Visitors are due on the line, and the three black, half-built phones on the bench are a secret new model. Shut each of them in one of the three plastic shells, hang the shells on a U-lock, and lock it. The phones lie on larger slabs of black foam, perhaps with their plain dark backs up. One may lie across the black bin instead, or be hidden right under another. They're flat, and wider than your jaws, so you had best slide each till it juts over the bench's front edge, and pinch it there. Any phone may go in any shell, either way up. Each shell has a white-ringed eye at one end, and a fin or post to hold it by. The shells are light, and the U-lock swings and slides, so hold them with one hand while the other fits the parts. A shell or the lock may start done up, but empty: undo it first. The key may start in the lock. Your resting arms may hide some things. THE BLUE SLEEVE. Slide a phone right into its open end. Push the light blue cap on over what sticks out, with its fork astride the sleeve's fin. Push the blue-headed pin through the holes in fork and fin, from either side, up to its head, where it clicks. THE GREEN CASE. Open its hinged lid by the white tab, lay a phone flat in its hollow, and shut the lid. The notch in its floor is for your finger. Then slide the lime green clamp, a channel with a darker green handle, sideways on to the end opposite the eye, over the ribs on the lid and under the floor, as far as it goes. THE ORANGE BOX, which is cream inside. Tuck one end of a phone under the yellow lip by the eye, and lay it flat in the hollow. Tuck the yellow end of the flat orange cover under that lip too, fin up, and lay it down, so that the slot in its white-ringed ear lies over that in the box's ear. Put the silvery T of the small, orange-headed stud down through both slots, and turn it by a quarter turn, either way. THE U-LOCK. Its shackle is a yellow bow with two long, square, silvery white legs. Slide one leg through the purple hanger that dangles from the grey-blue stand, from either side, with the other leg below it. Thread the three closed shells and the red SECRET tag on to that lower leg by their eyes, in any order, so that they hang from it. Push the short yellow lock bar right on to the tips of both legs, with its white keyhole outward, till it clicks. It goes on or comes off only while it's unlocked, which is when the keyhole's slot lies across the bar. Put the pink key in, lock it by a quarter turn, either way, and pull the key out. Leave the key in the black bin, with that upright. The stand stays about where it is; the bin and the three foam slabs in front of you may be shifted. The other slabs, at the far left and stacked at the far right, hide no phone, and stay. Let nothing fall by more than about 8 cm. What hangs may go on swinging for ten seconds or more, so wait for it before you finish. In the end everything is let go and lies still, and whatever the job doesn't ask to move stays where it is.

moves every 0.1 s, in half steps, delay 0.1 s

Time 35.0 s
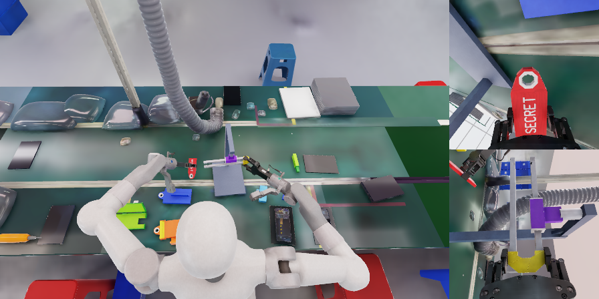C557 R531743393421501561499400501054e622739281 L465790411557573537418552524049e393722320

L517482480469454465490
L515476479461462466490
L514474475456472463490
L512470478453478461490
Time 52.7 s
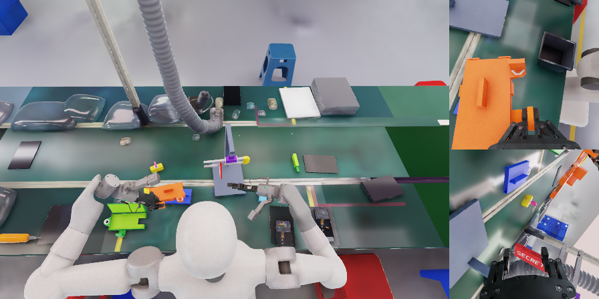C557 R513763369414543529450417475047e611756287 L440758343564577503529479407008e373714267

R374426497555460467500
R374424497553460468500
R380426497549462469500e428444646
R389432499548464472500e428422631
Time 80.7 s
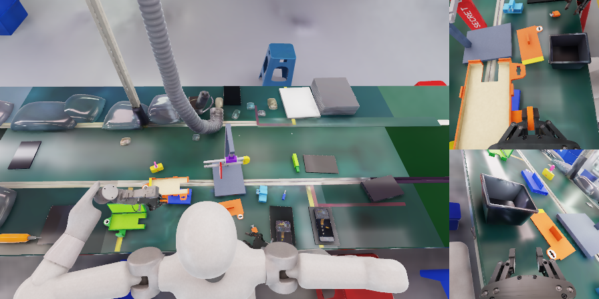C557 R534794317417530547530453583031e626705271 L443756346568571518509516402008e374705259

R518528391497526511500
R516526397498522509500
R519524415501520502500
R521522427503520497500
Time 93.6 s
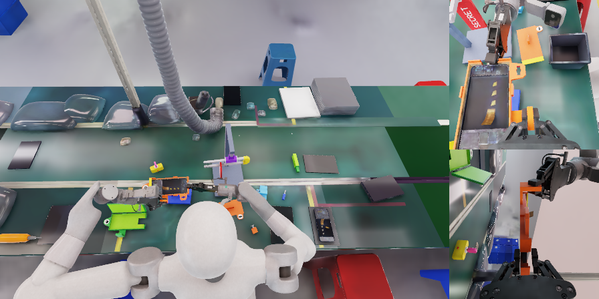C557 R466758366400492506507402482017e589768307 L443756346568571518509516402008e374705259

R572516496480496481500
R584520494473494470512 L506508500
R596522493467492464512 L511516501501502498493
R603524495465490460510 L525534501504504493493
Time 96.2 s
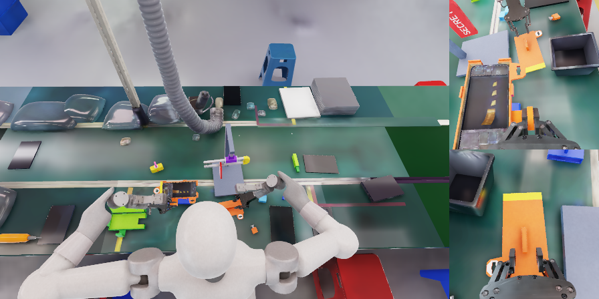C557 R522799359431570485478500598031e616737306 L452769347574564518506521402008e373710264

hold
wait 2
R493506498
R484514496
R478524496
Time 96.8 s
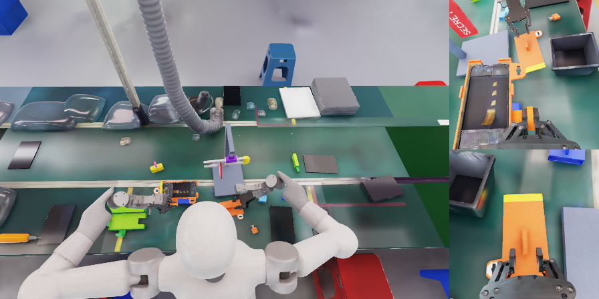C557 R521800359431570484478500597031e615737306 L452769347574564518506521402008e373710264

R475528493
R477528492
R479524493
R484520496
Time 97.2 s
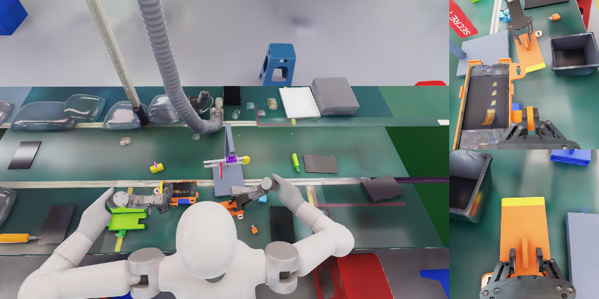C557 R516804358431570484477499597031e613740308 L452769347574564518506521402008e373710264

R487516498
R493512498500502500469
R498506499500502500469
R500504500500502500481
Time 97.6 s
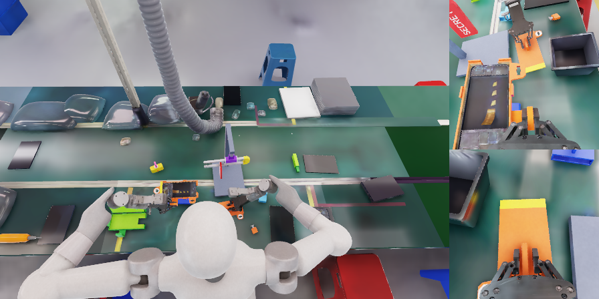C557 R514807357430570485478499598013e612742309 L452769347574564518506521402008e373710264

R500502500500500500493
R502502499499500498493
R502502499499500498493
hold
hold
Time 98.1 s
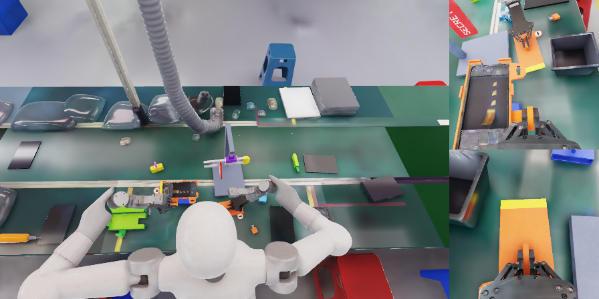C557 R514807357430570485478500598008e612741309 L452769347574564518506521402008e373710264

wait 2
R500488500
R500474500
R499448502
R497428505
R493406510506504498493
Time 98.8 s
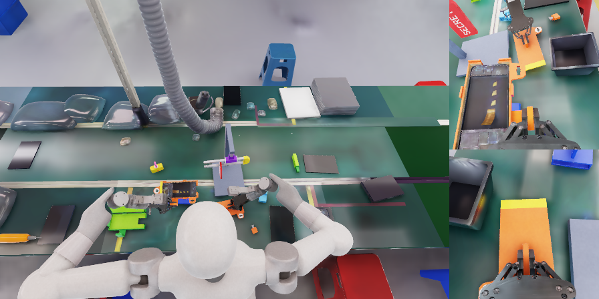C557 R514801357431571484478501598008e613739309 L452769347574564518506521402008e373710264

R487392514509506495493
R480372516510504493493
R478360517510504491493
R474352518504504493493
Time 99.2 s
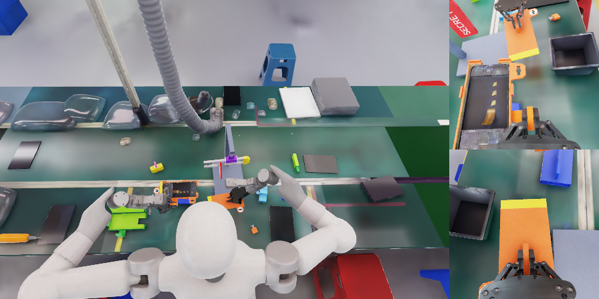C557 R512779359435576489482499598008e614733312 L452769347574564518506521402008e373710264

R473352516498504494493
R471354517491502496493
R471358515482502497493
R473376514484502496493
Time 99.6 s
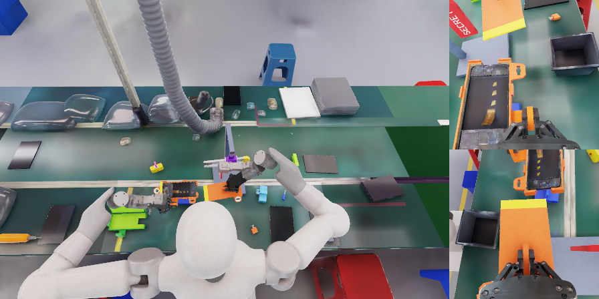C557 R508751361439578485485507599008e608723322 L452769347574564518506521402008e373710264

R477392515488502495493
R473416516494504495493
R466434518502504493493
R446454516508500493493e455438524
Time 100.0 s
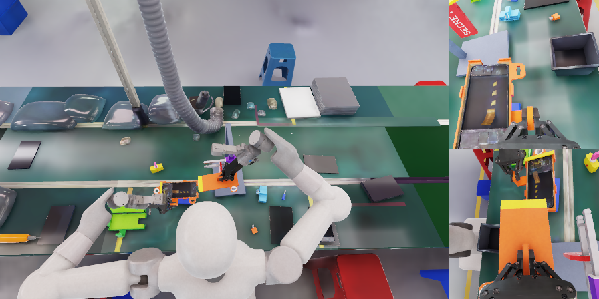C557 R502732364442579480488516598008e600703330 L452769347574564518506521402008e373710264

R433464521517500493493
R412478528528500490493
R392486531536500489493
R375488530542498488493
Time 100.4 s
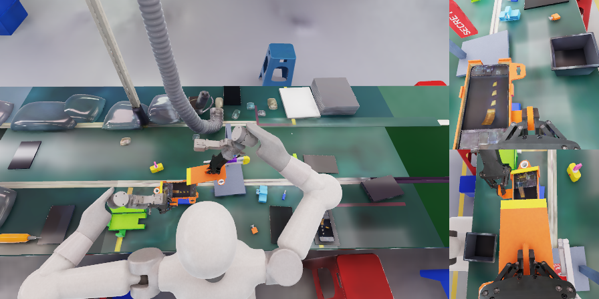C557 R487727370447585494491502600008e588694336 L452769347574564518506521402008e373710264

R368490534544500487493e386452525
R373490529540498488493e386452514
R388492530538500487493
R409496522531500491493
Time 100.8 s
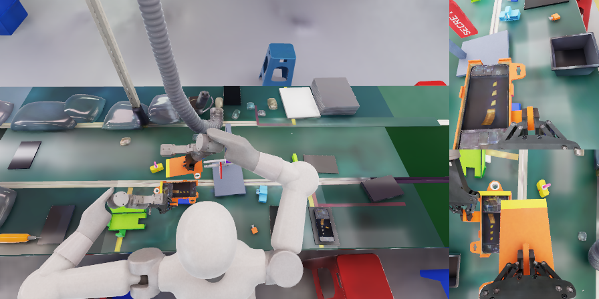C557 R465726377454587517490476597008e568686341 L452769347574564518506521402008e373710264

R423500514523498493493
R446510507514500498493
R462520497509500502493
R485536486498500507493e507522508
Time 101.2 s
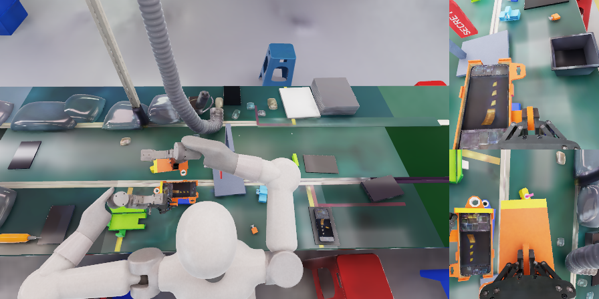C557 R448727381459585534490458590008e553686342 L452769347574564518506521402008e373710264

R500548471488498510493e529532513
R527566465480498516493
R542582450469496522493
R550588448467498522493
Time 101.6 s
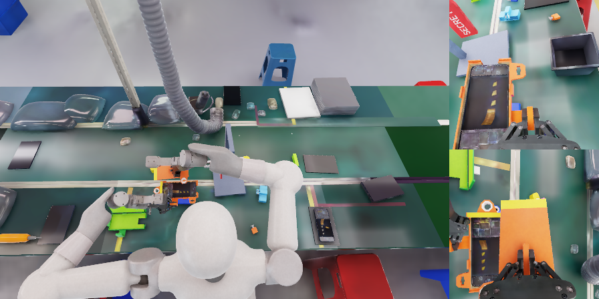C557 R450738375452584526492466594008e559695345 L452769347574564518506521402008e373710264

R544584450469498522493
R535568455474498518493e573556487
R530554466479500514493e561528482
R522534481488500510493
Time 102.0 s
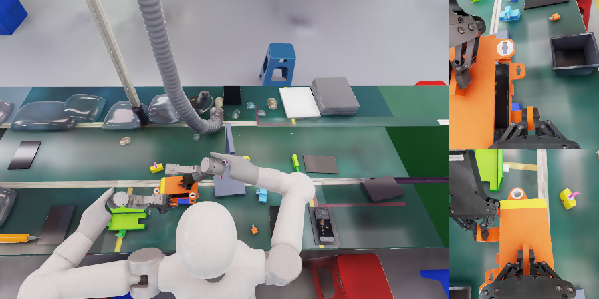C557 R458754366440580508494485599008e575712345 L452769347574564518506521402008e373710264

R515524487492500507493
R504508493
Re506492498
R499496496e502490499
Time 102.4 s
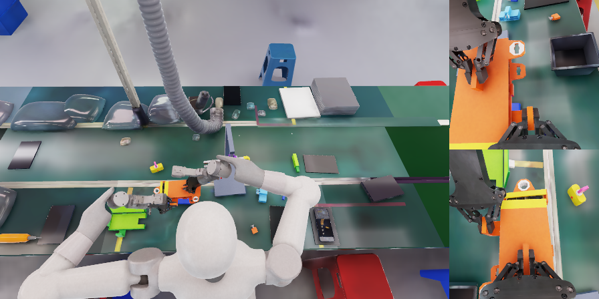C557 R461758364437578505494490599008e580715343 L452769347574564518506521402008e373710264

R499496498
R498496499
R498496499
R498496499
R498496499
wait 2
R498506501
R496512501
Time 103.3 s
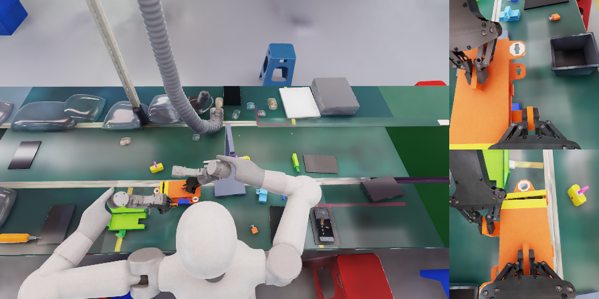C557 R461758364437577505495490599008e580714343 L452769347575564518506521402008e373710264

R496518501
R498520501e494488502
R498514509e494480502
R503506516
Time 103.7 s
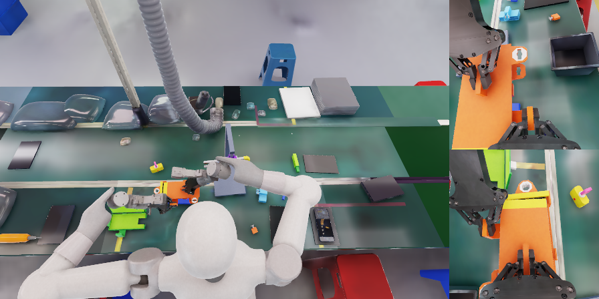C557 R460760363436577504494490599008e580714343 L452769347575564518506521402008e373710264

R503506512508500498493
R502510506514500498493
R503510503516500497493
R503510503514500498493
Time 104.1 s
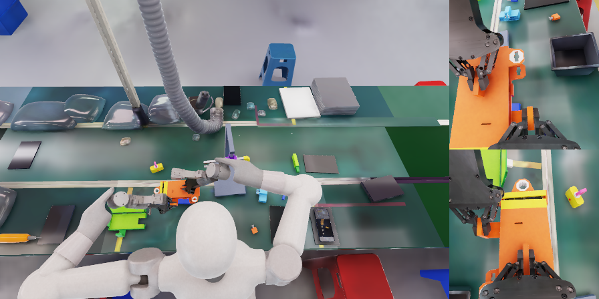C557 R460761365437577508494484598008e580712343 L452769347575564518506521402008e373710264

R501512502508500500493
R498514499
R492514500e490492503
R484512501e483488507
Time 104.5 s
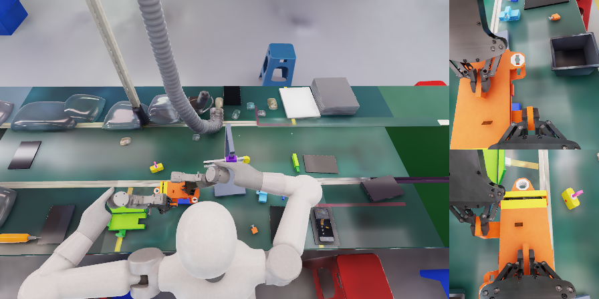C557 R459762364436576512493479598008e580713343 L452769347575564518506521402008e373710264

R484506503
R486506502
R494510502499500504493
R501512502498500509493
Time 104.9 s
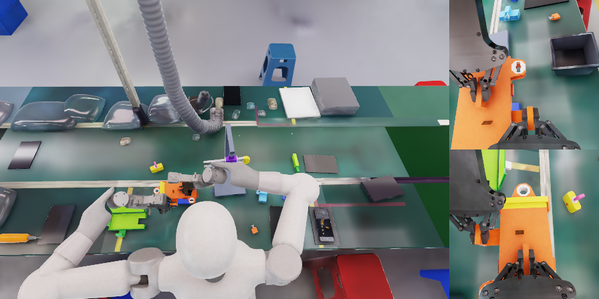C557 R456763364436576512493479598008e578712344 L452769347574564518506521402008e373710264

R502514501498500509493
R502512501500500508493
R501508504501498504493
R502506506499494498493
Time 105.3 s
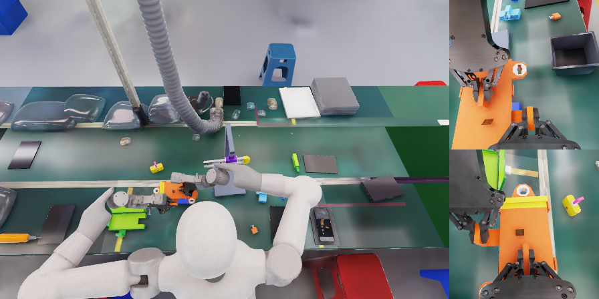C557 R456764365431572511494479598008e580715343 L452769348574564518506521402008e373710264

R501506504499496498493
R501504502500502500493
R500504500
R502504499
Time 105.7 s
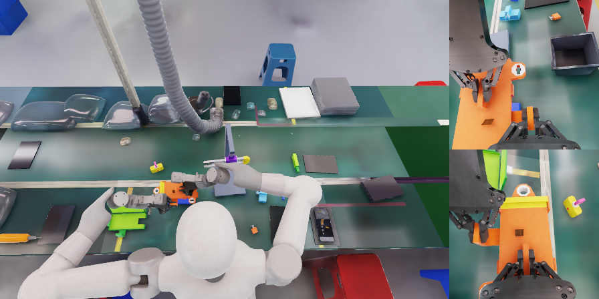C557 R456764365431572510493480598008e580714343 L452769347574564518506521402008e373710264

R501504502
R501504502
R501504502
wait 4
R500502500502502499514
R500500500502502499513
R501498496500498500510
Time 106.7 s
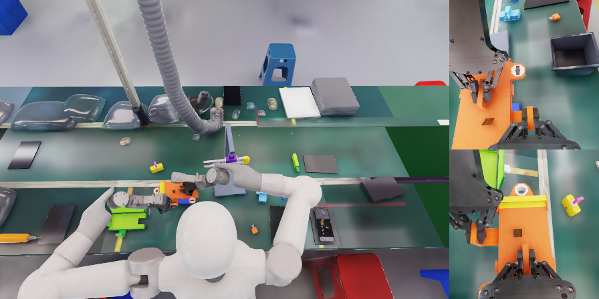C557 R456765365431572511494479598014e580715343 L452769347575564518505521402008e373710264

L497502503
L497502503
L497502503
L497500503
hold
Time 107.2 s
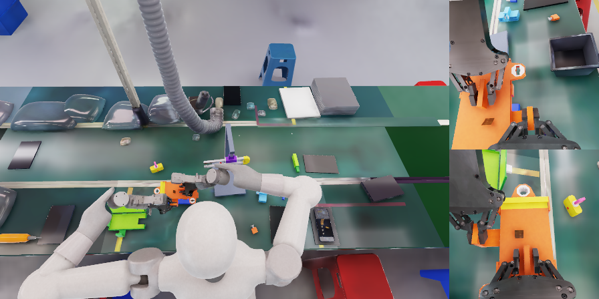C557 R456765365431572510493479598020e581715343 L452769347575564518505521402008e373710264

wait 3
R508490500
R518482497
R530470495
R536464494498500501500
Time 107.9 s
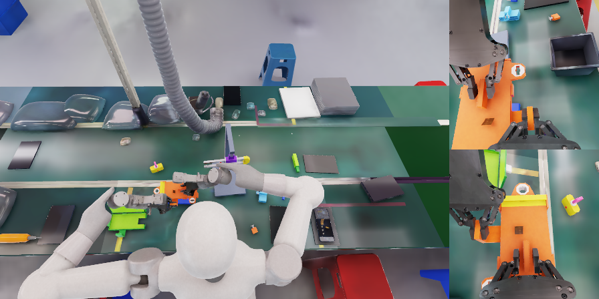C557 R458763365431572511493479597020e582714342 L452769347575564518506521402008e373710264

R537470491497502511500
R533484486497504518500
R541504476492506531519
R544512466489506547519
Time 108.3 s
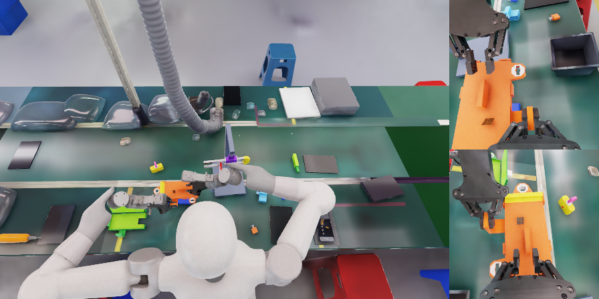C557 R465757362424564511497480598023e594715335 L452769347575564518506521402008e373710264

R555524465485508550519e594582402
R556528463485508550510e579572398
R555528459483510549505
R557530460484510546500
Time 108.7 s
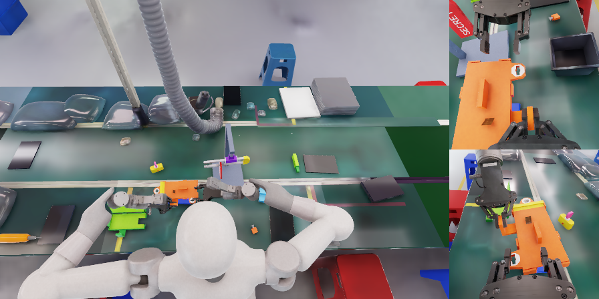C557 R475758356406532511508487599045e611728317 L452769347575564518506521402008e373710264

R561530457486514544500 L488494501501500502493
R566534454485516542500 L477486500501500504493
R574534447484522538500 L449466504503500510493
R584538444483530534500 L426452505502500514493
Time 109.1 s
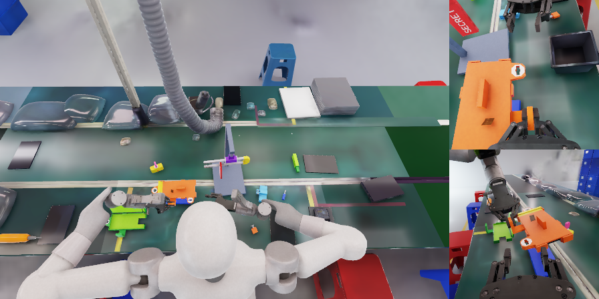C557 R486760348402502518518498598046e619732302 L450767347574565518505521402008e373709263

R593538433482536530500 L422448510504500515493
R602540427479538529500 L429454508504500513493
R594540431480536525500 L453470503500500513493
R585542440482532518500e507504452 L470482498493500512493
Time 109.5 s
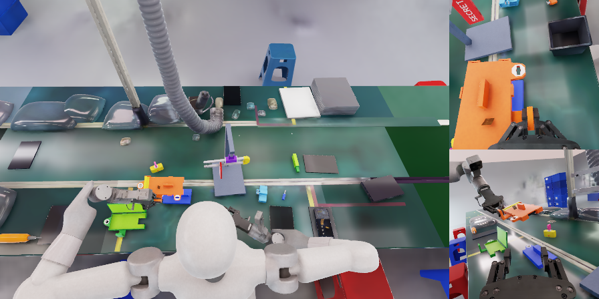C557 R508766335414480546544516589046e624730288 L434757348566573518502522402008e374706260

R575546451483530507500e506500455 L502502491485502513493
R573554458483530499500 L522518489479502514493
R572562467483528486500 L541528484476504511493
R571574473484528473500 L551536481481500507493
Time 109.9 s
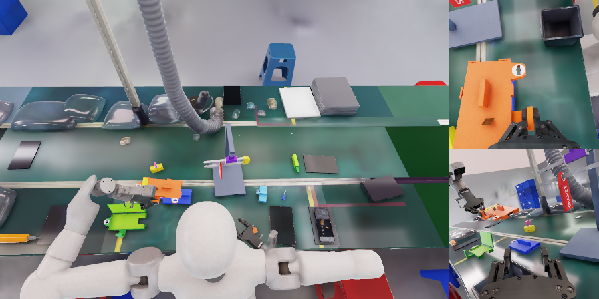C557 R524774327427482566562526574046e625729280 L435759346558581508500510400008e373711265

R543546483491516482500 L532522487488502503493
R512516490494504495500 L511504495490506503493
R536540489492514479500 L504502499491504505493
R572578481485528463500 L510504497487504506493e501468533
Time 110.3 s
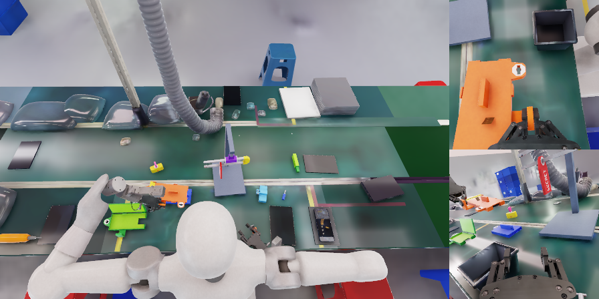C557 R531782324433492574571523567046e626727278 L440763343556583502500503400008e373716270

R574582476483530461500 L506500500491504505493e501470527
R564574475484526467500 L499496502495502506493e501474518
R548556480486520475500 L495496504e501480510
R537546483490514480500 L497496505
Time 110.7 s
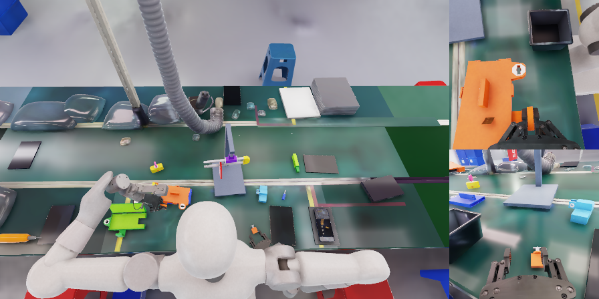C557 R547798321453518586588506547046e626725276 L441764343554584497498497400008e373712273

R524530489494510487500
R514522492495506491500
R507512494
R501504496e501498489
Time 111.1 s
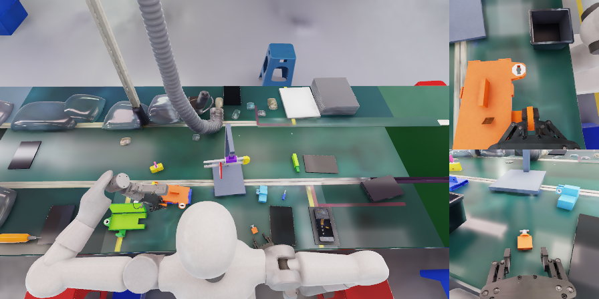C557 R552803320461525588591500541046e626726276 L441763343554584497498498400008e373711274

R499502496e501498489
R500504494
R499502496
hold
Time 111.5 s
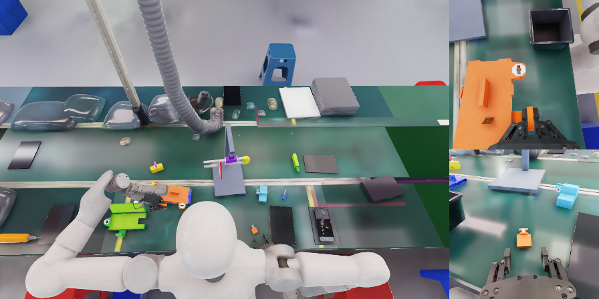C557 R552804319461526588591500540046e626726274 L441764343554584497498498400008e373711274

hold
hold
hold
hold
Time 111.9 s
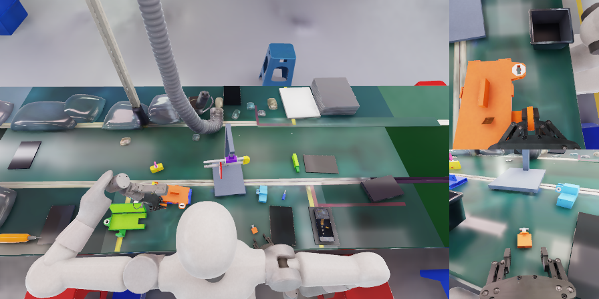C557 R552804319461526588591500541046e626726274 L441764343554584497498498400008e373711274

R496504507
R490506517
R487506529
R485506536502502501500
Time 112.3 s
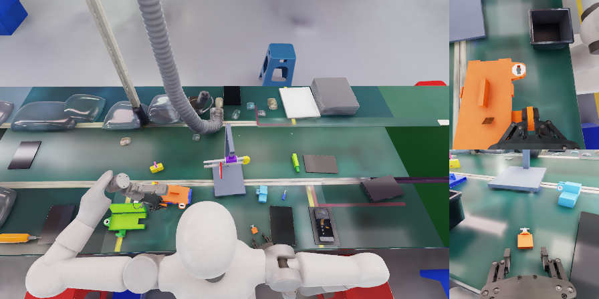C557 R551805321461527588591500541046e626727274 L441764343554584497498498400008e373711274

R485506534
R488506531
R493504525
R493502521
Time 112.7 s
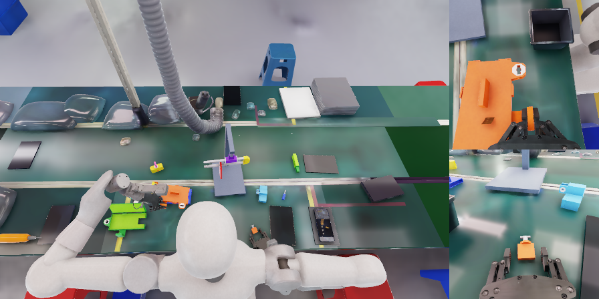C557 R548807327462526589592501540046e625730274 L441764343554584497498498400008e373711274

R495500512502500499460
R499498504502500499460
R501500502500500500467
R501500502500500500476
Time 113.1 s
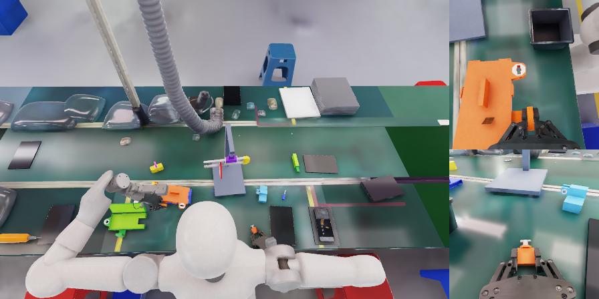C557 R547807329461525589592500540025e625731275 L441764343554584497498498400008e373711274

R501500502500500500476
R501500502500500500476
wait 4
R502486499
R502472499
R499456502502498499490
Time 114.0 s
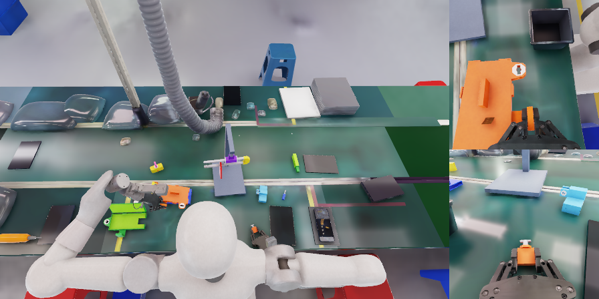C557 R547805329461525589592501540025e625729275 L441764343554584497498498400008e373711274

R492446502504496499490
R481446512512490497490
R469450522517484495490
R446442536529476494490
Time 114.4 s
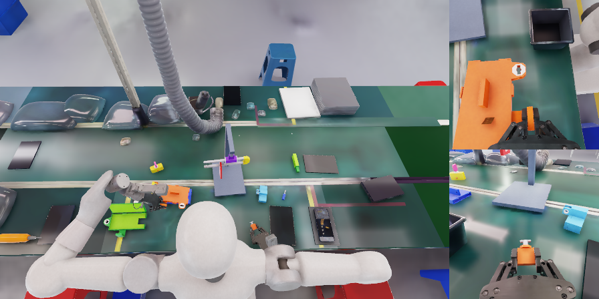C557 R544795331457521588589497545025e626723277 L441764343554584497498498400008e373711274

R430432547539468491490
R417422557545462489490
R410414564549458488490
R413414565549460490490
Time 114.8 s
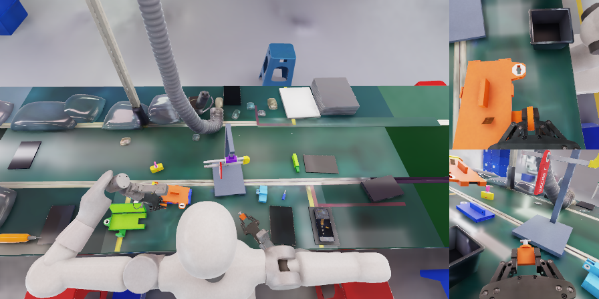C557 R528781340436502577574475563025e626724279 L441764343554584497498498400008e373711274

R418416563549462490490
R429428550547466490490
R438438539546472493490e485554513
R443452519548474494490e479568512
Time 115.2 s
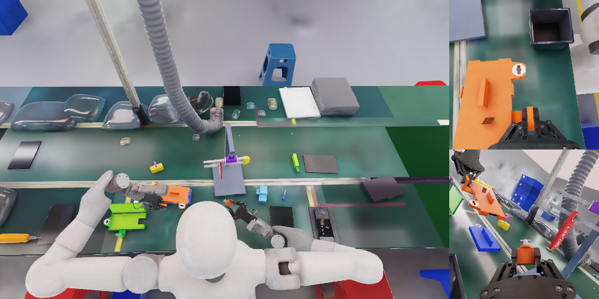C557 R512766350417486553552448567025e624731282 L441764343554584497498498400008e373711274

R445462504555476496490
R449474488560478497490
R453478480565478500490
R457484473565480500490
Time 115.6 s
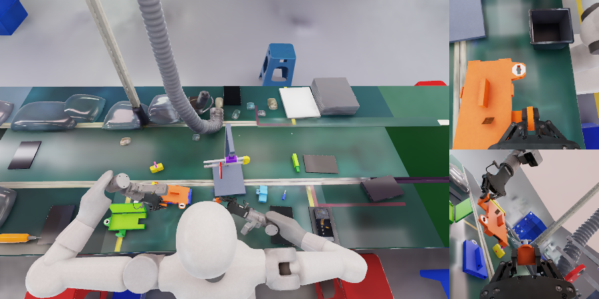C557 R500760348408472527538421548025e619745286 L441764343554584497498498400008e373711274

R456486471565482502490
R458486469565480502490
R458484469565480502490
R458484469565482502490e451546531
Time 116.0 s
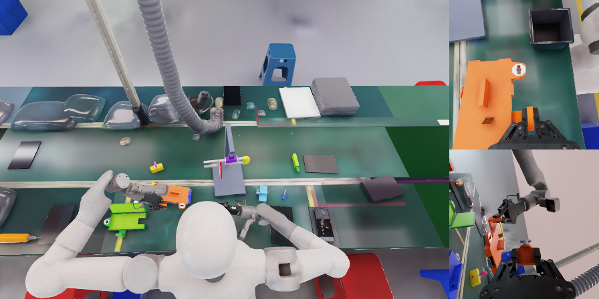C557 R492758341406467500533407514025e611755291 L441764343554584497498498400008e373711274

R458484469565480502490e452536537
R458484469563480502490
R457484467565480502490
R456486463565480502490
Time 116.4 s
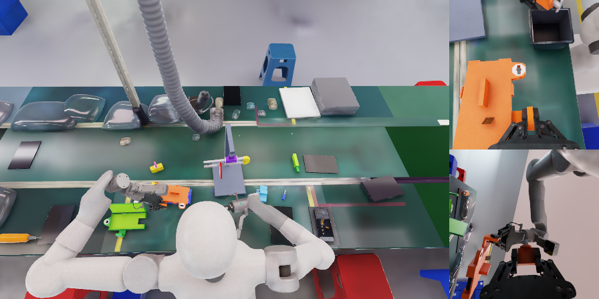C557 R482757332408477468534411468025e601762301 L441764343554584497498498400008e373711274

R456484463565478502490
R455484461567478501490
R455484461567478501490
R457486458566476499490
